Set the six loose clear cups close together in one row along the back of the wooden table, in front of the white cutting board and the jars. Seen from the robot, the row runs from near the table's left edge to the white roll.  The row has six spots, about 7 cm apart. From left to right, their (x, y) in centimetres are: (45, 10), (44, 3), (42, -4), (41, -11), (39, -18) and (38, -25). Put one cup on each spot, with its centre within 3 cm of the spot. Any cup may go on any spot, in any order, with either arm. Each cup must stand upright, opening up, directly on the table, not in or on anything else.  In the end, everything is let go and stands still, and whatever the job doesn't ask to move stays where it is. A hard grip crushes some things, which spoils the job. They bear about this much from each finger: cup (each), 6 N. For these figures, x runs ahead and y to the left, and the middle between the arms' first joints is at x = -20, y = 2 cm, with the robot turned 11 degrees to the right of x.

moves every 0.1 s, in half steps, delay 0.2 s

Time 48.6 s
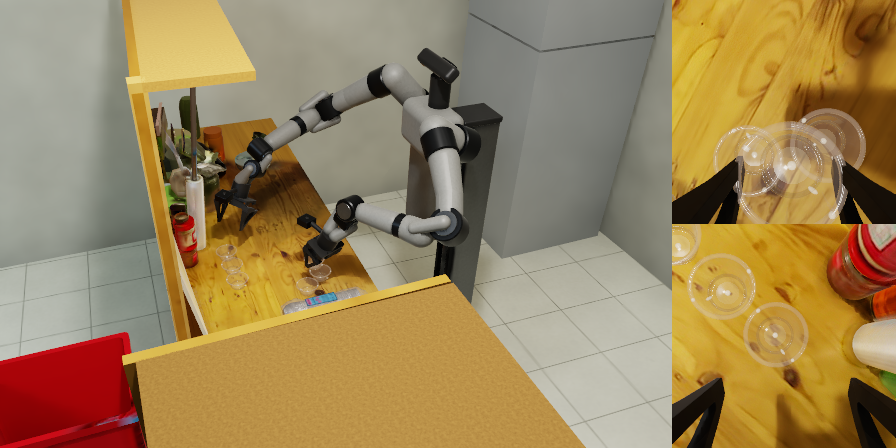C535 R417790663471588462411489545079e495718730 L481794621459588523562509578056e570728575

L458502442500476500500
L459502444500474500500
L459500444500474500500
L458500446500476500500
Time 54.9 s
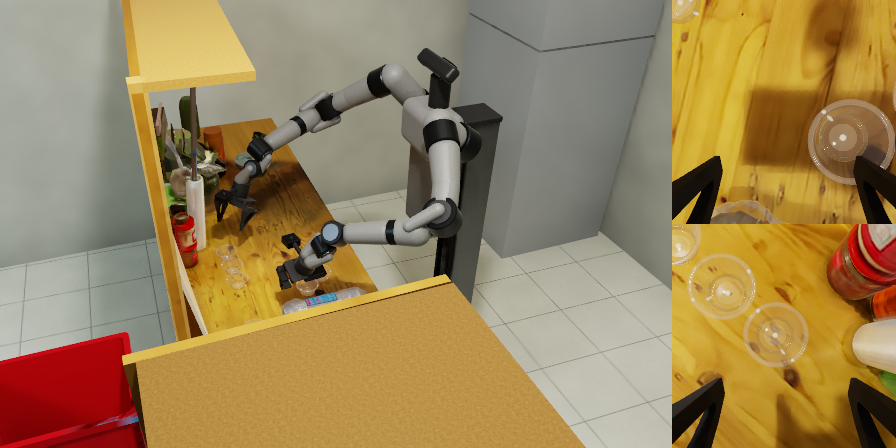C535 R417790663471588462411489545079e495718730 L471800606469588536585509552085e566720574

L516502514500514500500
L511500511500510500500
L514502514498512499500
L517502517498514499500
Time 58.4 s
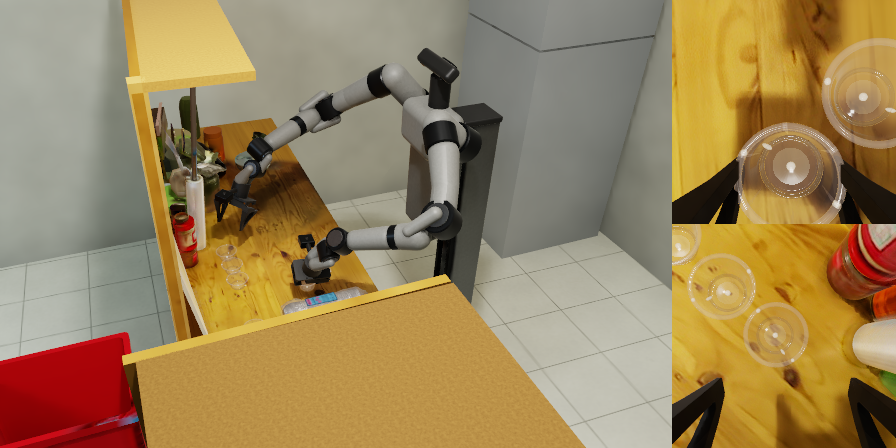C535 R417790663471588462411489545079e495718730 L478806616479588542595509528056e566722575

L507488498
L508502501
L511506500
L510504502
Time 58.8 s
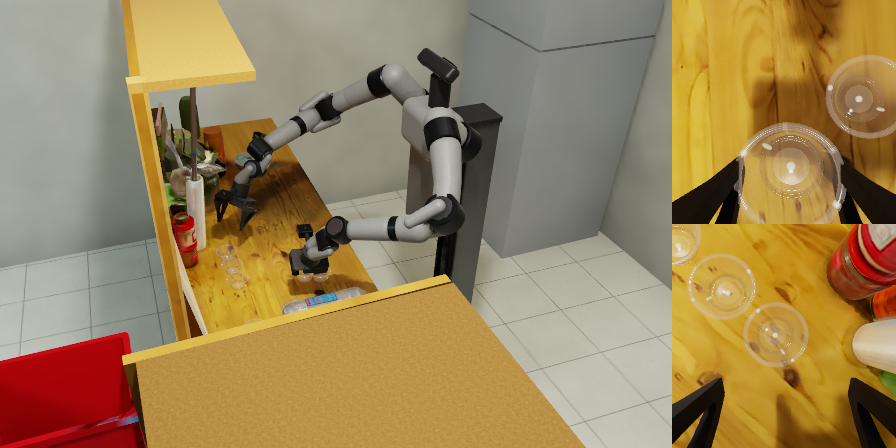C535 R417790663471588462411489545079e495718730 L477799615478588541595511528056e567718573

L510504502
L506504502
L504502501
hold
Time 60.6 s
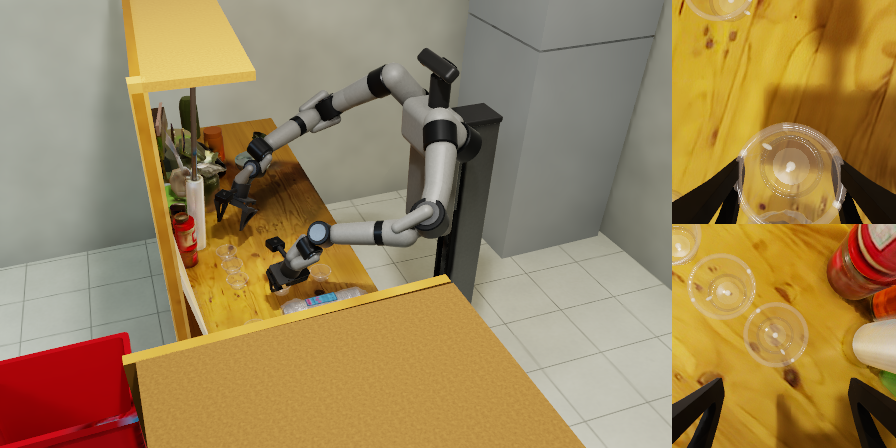C535 R417790663471588462411489545079e495718730 L460800601466589531578509562056e558724578

L451494477499478504500
L440496465499472504500
L450494473498478506500
L453502476498480506500
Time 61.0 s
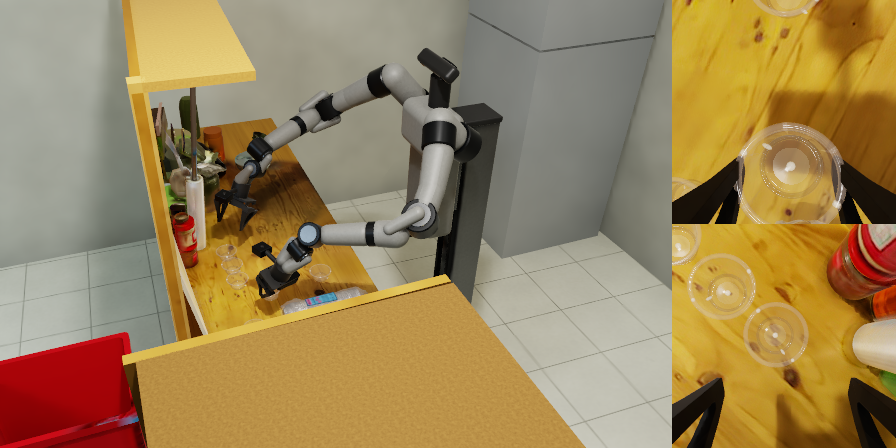C535 R417790663471588462411489545079e495718730 L452801595461589525567509574056e553727581

L448508472499476504500
L451510471497478503500
L467516486497486503500
L474518490497490503500
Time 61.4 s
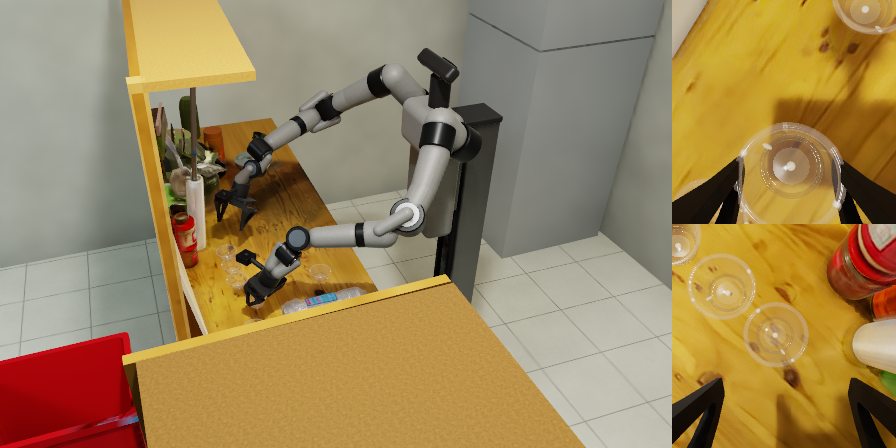C535 R417790663471588462411489545079e495718730 L443803589457588518554509584056e546730587

L479518488497492503500
L482518491
L485512494
L491508497
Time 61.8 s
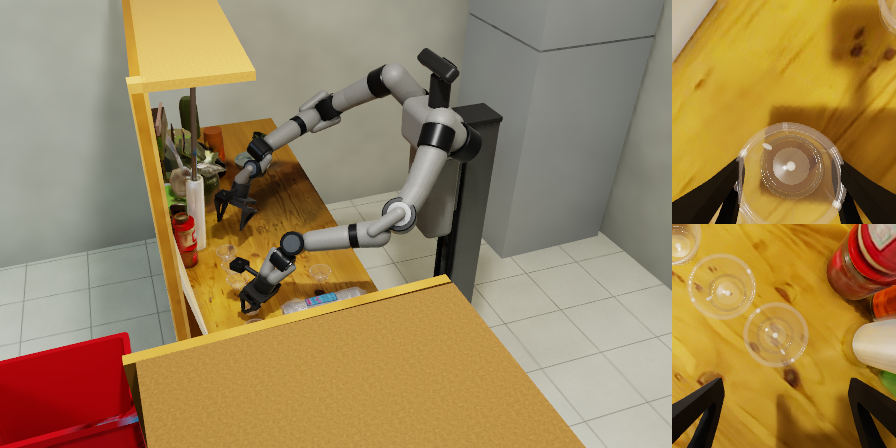C535 R417790663471588462411489545079e495718730 L440807587456589514548510587056e542731591

L492508499
L493508497
L493506497
L493504497
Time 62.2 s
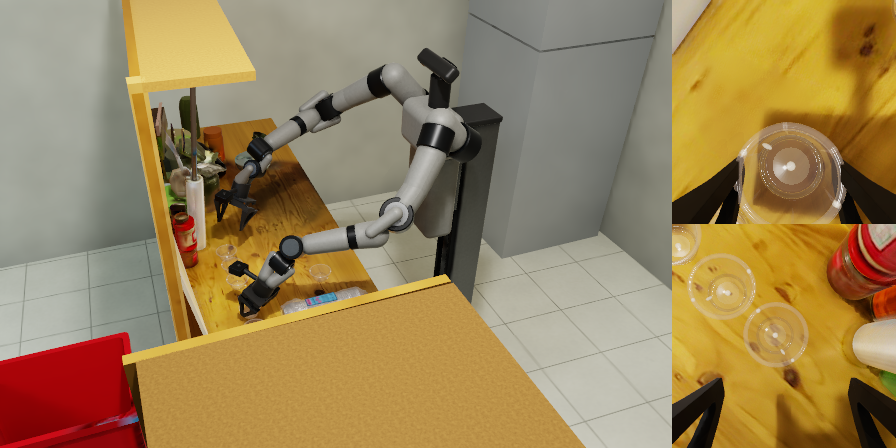C535 R417790663471588462411489545079e495718730 L439810587455588514548510587056e540732593

L493502497
L493502497
L493498495499498502524
L495498496499498502524
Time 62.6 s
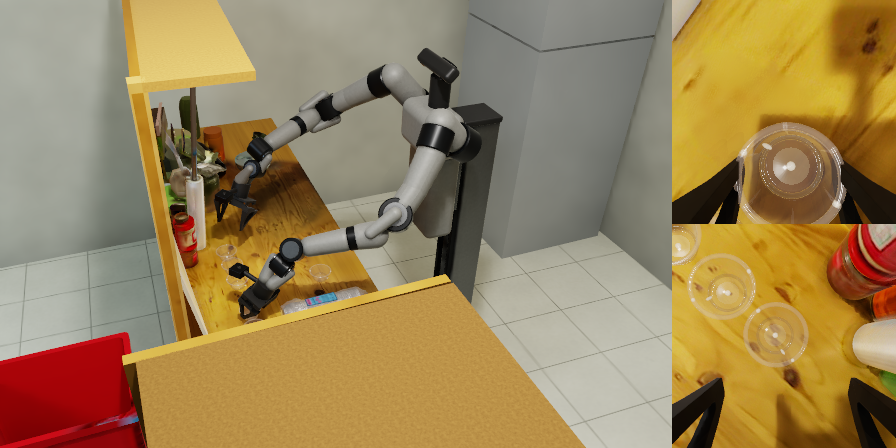C535 R417790663471588462411489545079e495718730 L439812587455588514548510587056e540733594

L495496496499498502515
L494496498
L495496496
L496496499
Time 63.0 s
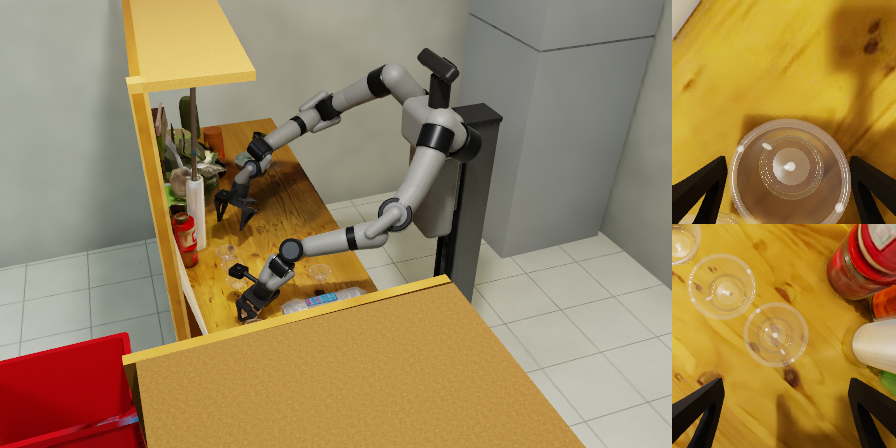C535 R417790663471588462411489545079e495718730 L439812587455588514547510587079e540733594

L497498497
hold
hold
hold
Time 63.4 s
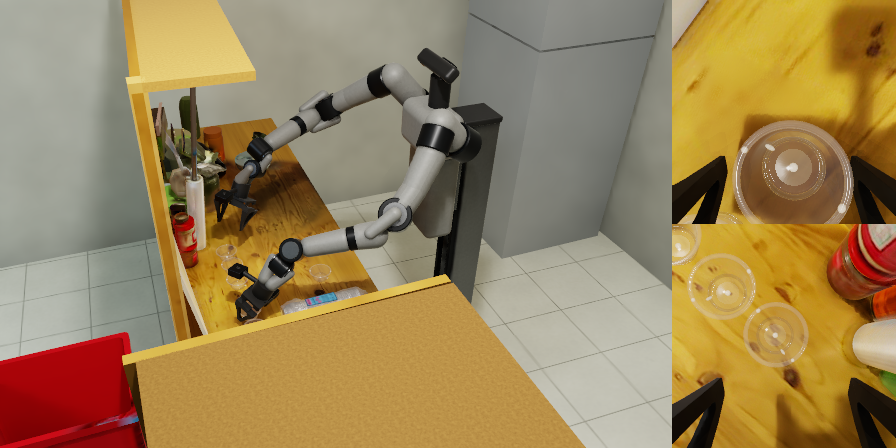C535 R417790663471588462411489545079e495718730 L439812587455588514547510588079e540733594

hold
L499486497
L496472499
L500454500
L502444501
L523454517500504500507
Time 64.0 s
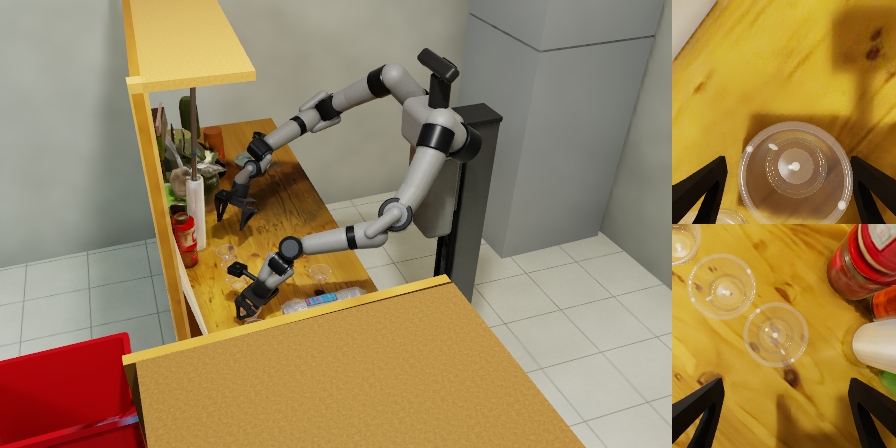C535 R417790663471588462411489545079e495718730 L439808587455588514547510588079e541732592

L545468534500504500507
L549486535501504498505
L558506532500504496500
L563510538500504496500
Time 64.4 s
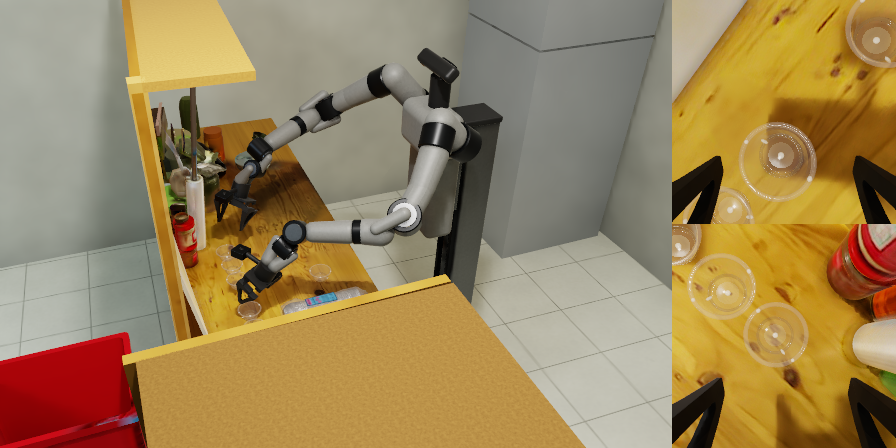C535 R417790663471588462411489545079e495718730 L441798592453587515549512587085e546730587

L567506550501506496500
L545508534503504497500
L546508530501504496500
L554506537501504496500
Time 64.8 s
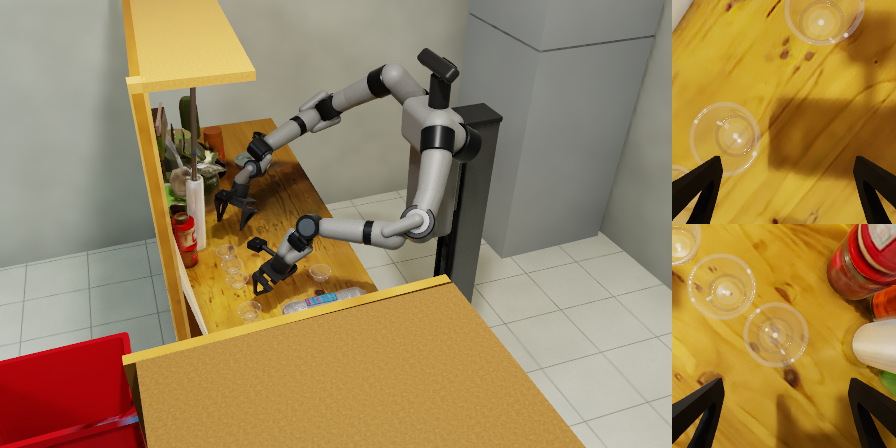C535 R417790663471588462411489545079e495718730 L452798601454587517552511585085e555732582

L566506557504506495500
L548510537502504494500
L549512533501504496500
L554506537501504498500
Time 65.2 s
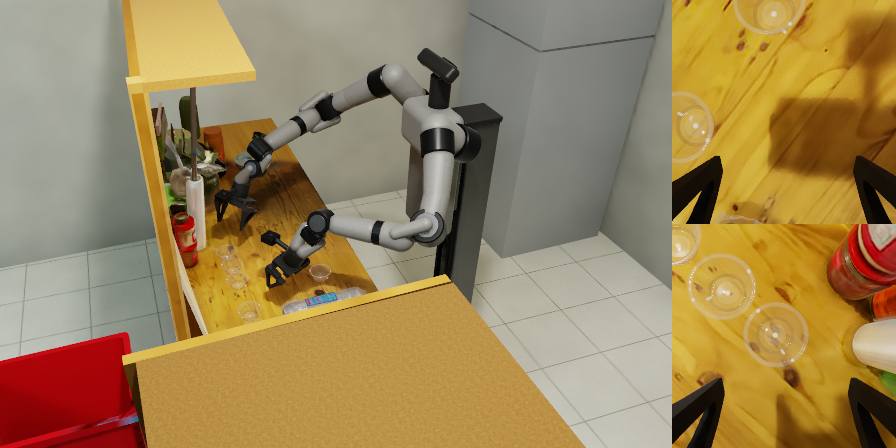C535 R417790663471588462411489545079e495718730 L460798608455587518554511584085e560733580

L567508555503506497500
L549512540502504494500
L547510535502504494500
L553506541501506496500
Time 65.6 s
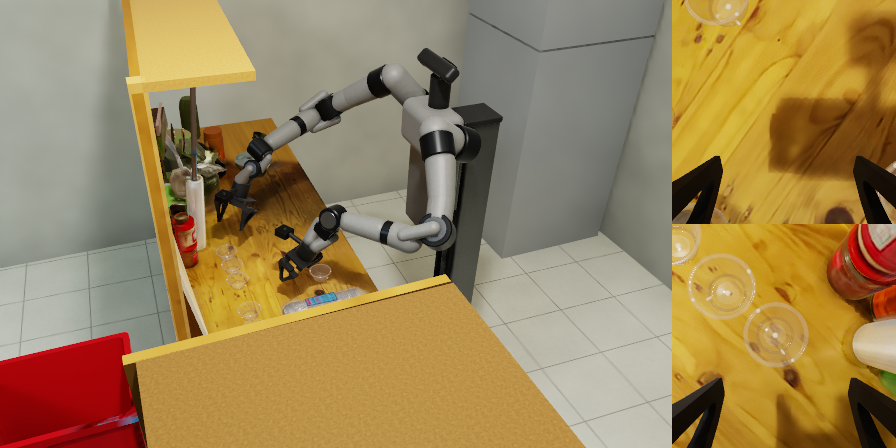C535 R417790663471588462411489545079e495718730 L470799616455587520557510582085e566735579

L561506553503508497500
L552512538502504494500
L541510526
L535506526501502496500
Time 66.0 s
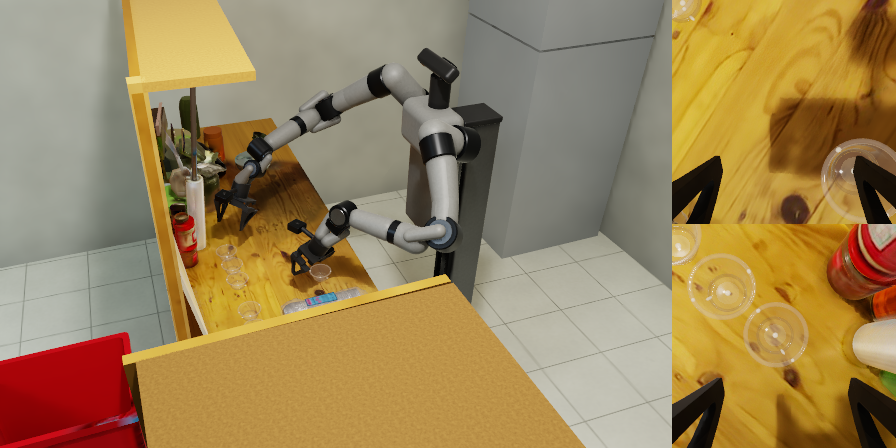C535 R417790663471588462411489545079e495718730 L477799623456587521559510580085e569736578

L536508530503504497500
L532508523
L526506516501504496500
L522506515
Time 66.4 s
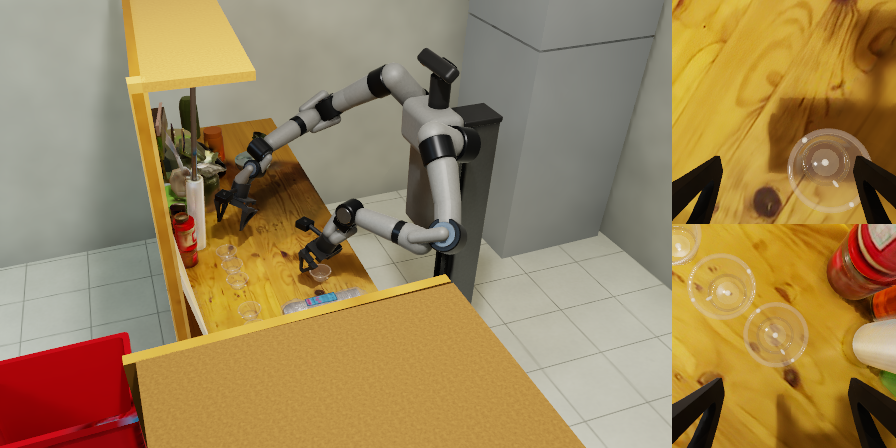C535 R417790663471588462411489545079e495718730 L482800627456587521560510580085e572738578

L519504513
L516502514
L519504513
L520506514
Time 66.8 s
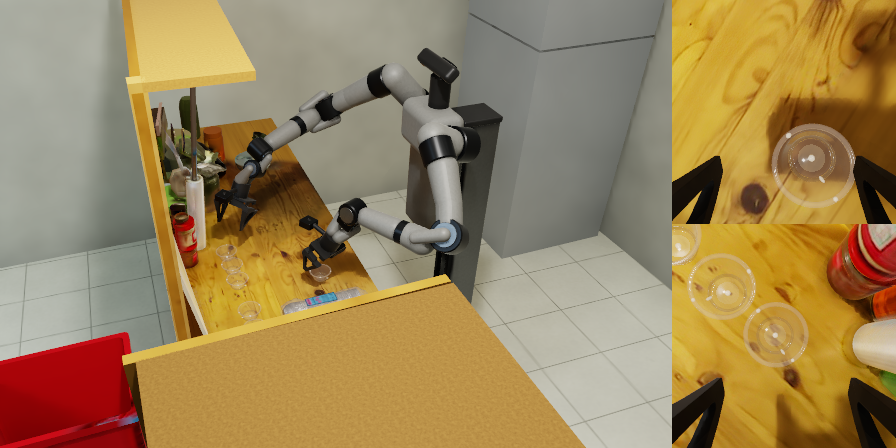C535 R417790663471588462411489545079e495718730 L485800629457587522560510579085e573738578

L519504513
L515506510
L512504507
L511504506
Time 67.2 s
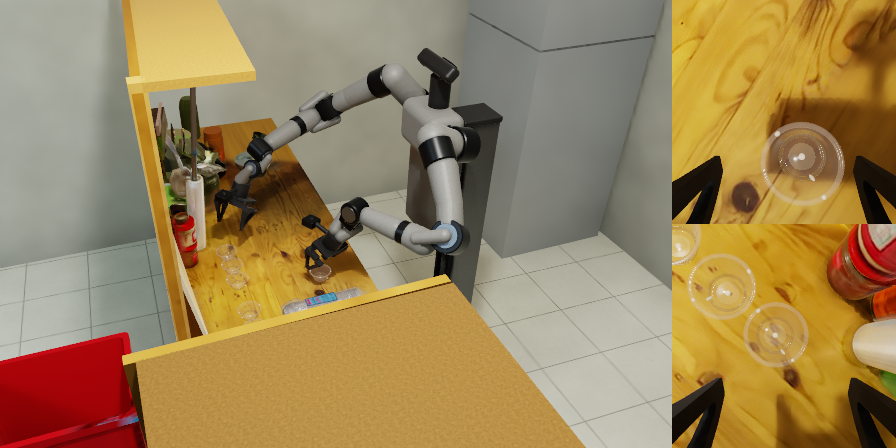C535 R417790663471588462411489545079e495718730 L486800630457588522560510579085e573739578

L511504506
L511504506
L511504506
L507502503
L504502501
hold
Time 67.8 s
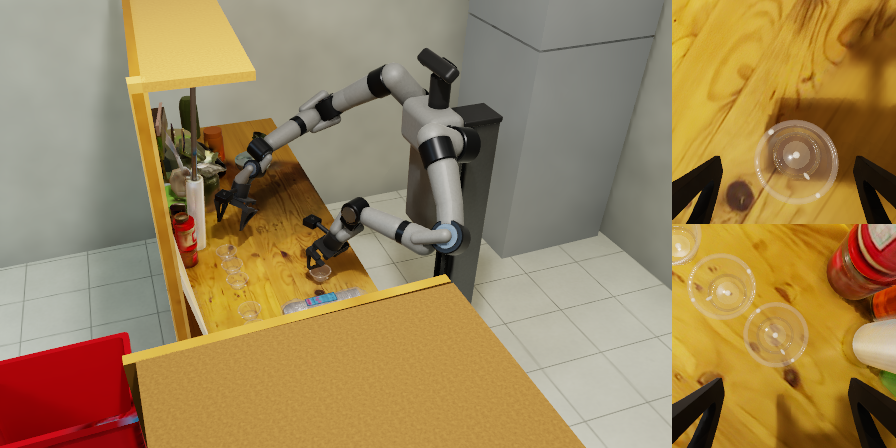C535 R417790663471588462411489545079e495718730 L487800631458588523561509579085e574739579

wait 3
L499528502
L499556504
L499564504
L497548507
L493520506501502503471
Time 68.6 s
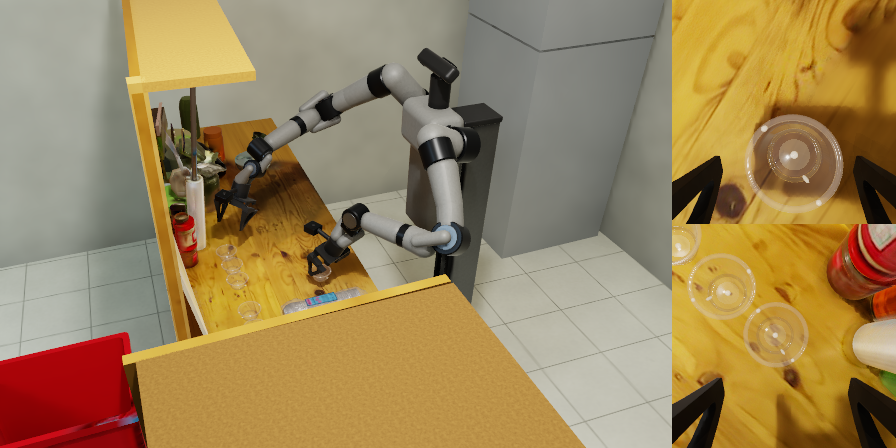C535 R417790663471588462411489545079e495718730 L488808630459589522561509579085e574740579

L494504504501502503471
L495498502501502503482
L493498502
L493498502
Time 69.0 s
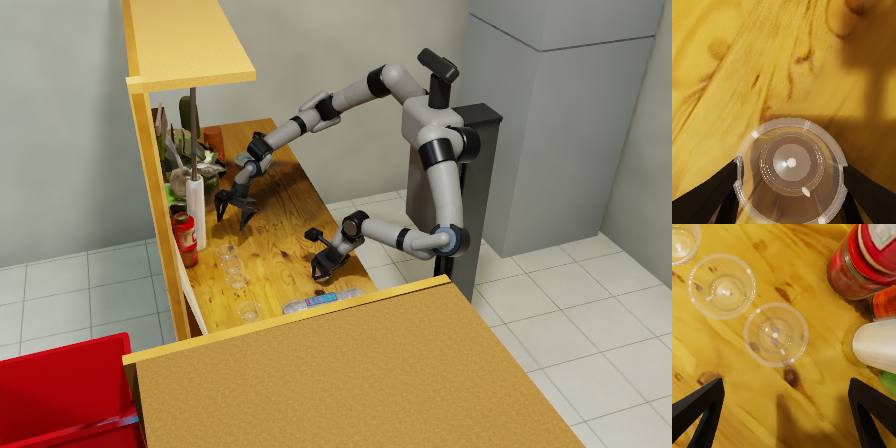C535 R417790663471588462411489545079e495718730 L489812631459589522561508579056e574742581

L493496502
L496498500
L497476501
L497456501
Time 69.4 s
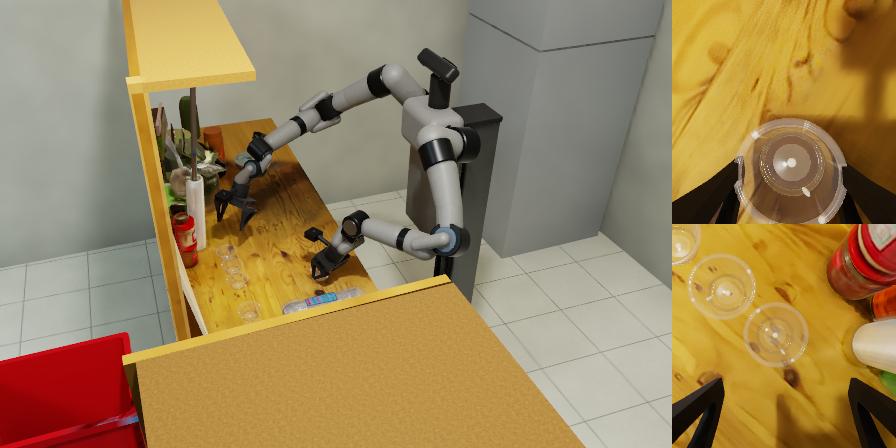C535 R417790663471588462411489545079e495718730 L488812631459588523561508579056e574742580

L498436499
L494430487
L496456488
L496486492
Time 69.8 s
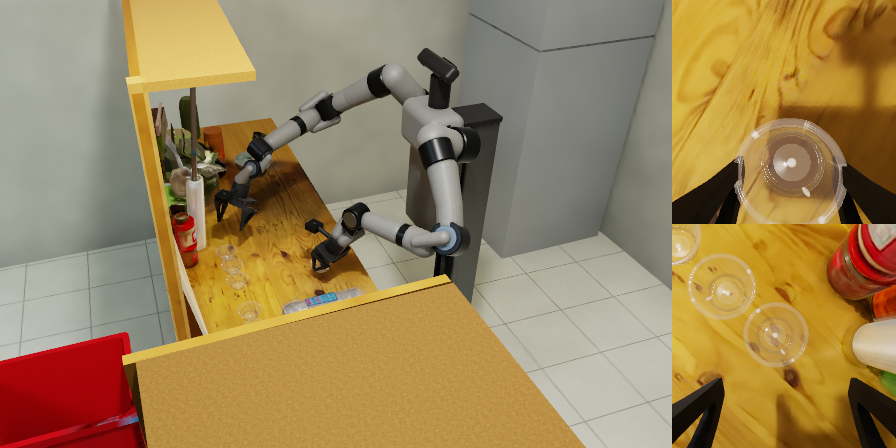C535 R417790663471588462411489545079e495718730 L489804633459588525562507578056e574741580

L499500491
L501502492
L500500494
L500500494
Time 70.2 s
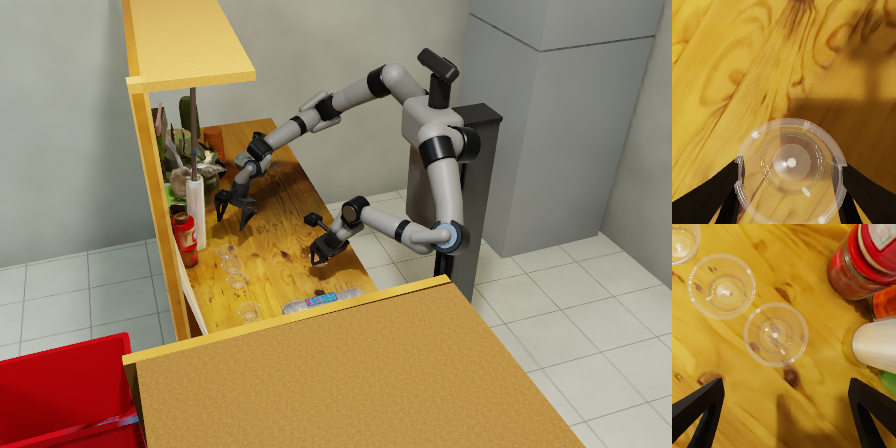C535 R417790663471588462411489545079e495718730 L488800633458588524562508578056e573739579

L500500494
L500500496
hold
hold
hold
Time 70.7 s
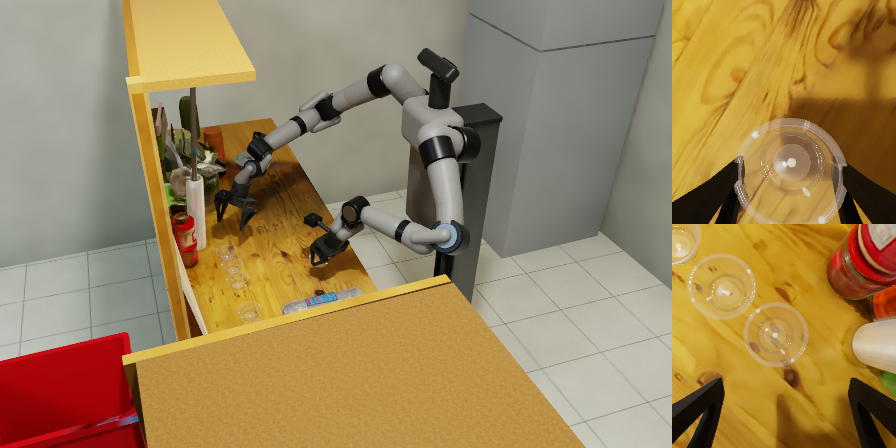C535 R417790663471588462411489545079e495718730 L488800632458588524562508578056e572739579

L473500486500498500500
L446500473500496500500
L446494478
L442486485500498504500
L437494481501496503500
L431494474499494504500
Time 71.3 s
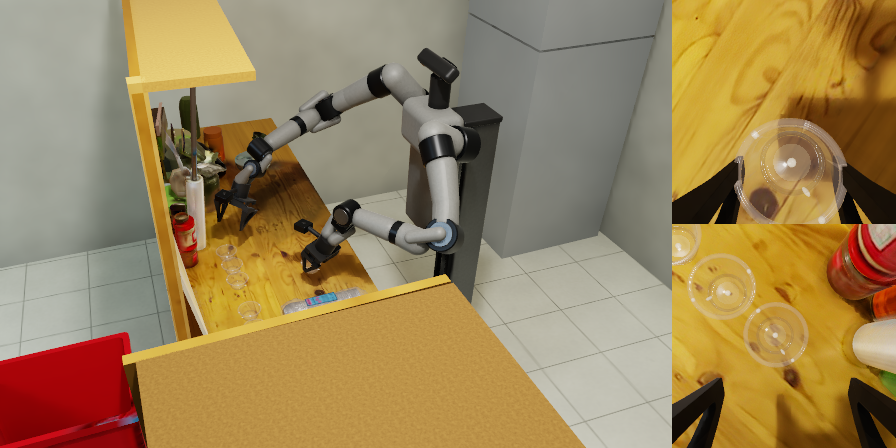C535 R417790663471588462411489545079e495718730 L481801627459589521559508580056e569738579

L429490478
L428492482501498503500
L430490476500496504500
L429488480500496504500
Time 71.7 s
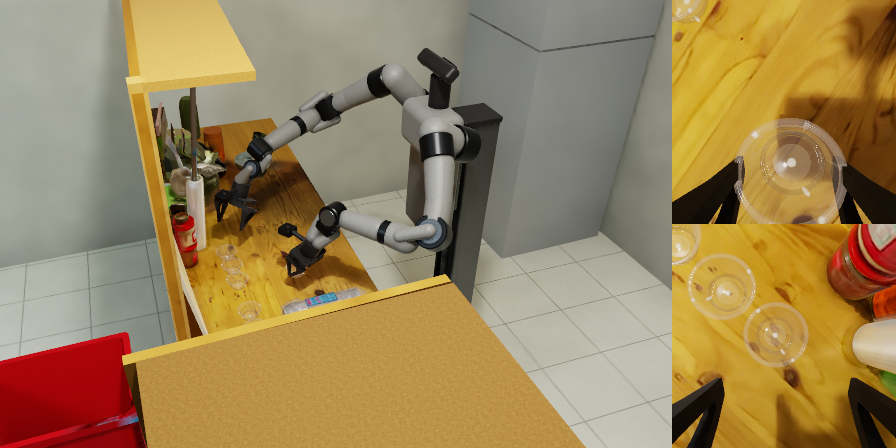C535 R417790663471588462411489545079e495718730 L469802621459589519556508582056e562738582

L429492480
L431492479500498504500
L429488480500496506500
L429492480
